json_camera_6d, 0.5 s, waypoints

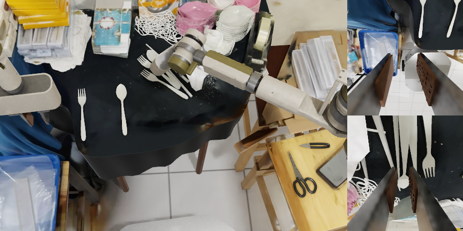R -24 -158 1240, -25 8 96, -78 57 -25, 16. L -326 8 982, -1 41 91, 99 -12 6, 31. Camera 1119, 0 -41 -91
{"right": {"position": [-0.024, -0.158, 1.240], "rotation": [0.573, 0.816, 0.081, -0.780, 0.573, -0.251], "gripper": 0.016}, "left": {"position": [-0.326, 0.008, 0.982], "rotation": [-0.132, -0.906, 0.402, 0.991, -0.118, 0.061], "gripper": 0.031}}

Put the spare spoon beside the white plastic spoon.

{"right": {"position": [-0.031, -0.168, 1.242], "rotation": [0.574, 0.815, 0.081, -0.780, 0.574, -0.251], "gripper": 0.015}, "left": {"position": [-0.326, 0.008, 0.982], "rotation": [-0.132, -0.907, 0.400, 0.991, -0.118, 0.059], "gripper": 0.030}}
